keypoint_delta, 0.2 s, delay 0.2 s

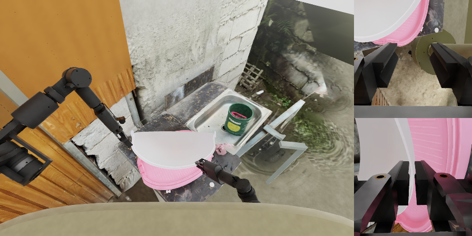R 119 893 445, -39 69 61, 39 72 -57, 7. L -228 641 433, 37 92 -14, 50 -32 -80, 41. Base. Camera 1018, 0 74 67, 100 0 0

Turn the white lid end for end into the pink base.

R503512499497500496491491504 L500500500502499496498501504 B500500500
